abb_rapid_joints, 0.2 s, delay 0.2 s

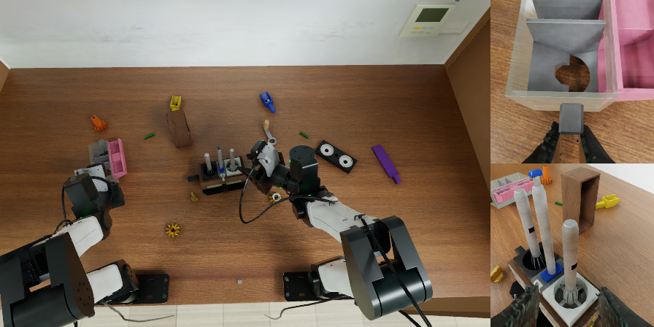R joints 15 80 23 31 -38 -16, 304 -56 138, 52 78 -35, 83 -56 0, 41. L joints 21 76 14 17 3 3, 278 349 34, 67 21 -71, 29 -96 0, 14. Camera -46 -36 878, 43 -2 -90, -2 -100 2
T_ROB_R: MoveAbsJ [15.0,79.6,23.0,31.2,-37.7,-16.3], vmax, fine, tool0;
T_ROB_R: g_MoveTo 40.9;
T_ROB_L: MoveAbsJ [20.8,75.7,14.2,16.6,3.0,3.3], vmax, fine, tool0;
T_ROB_L: g_MoveTo 13.8;

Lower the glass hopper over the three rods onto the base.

T_ROB_R: MoveAbsJ [8.4,78.9,24.6,23.4,-42.2,-21.9], vmax, fine, tool0;
T_ROB_R: g_MoveTo 48.0;
T_ROB_L: MoveAbsJ [21.6,67.9,17.6,5.3,4.0,4.2], vmax, fine, tool0;
T_ROB_L: g_MoveTo 0.0;
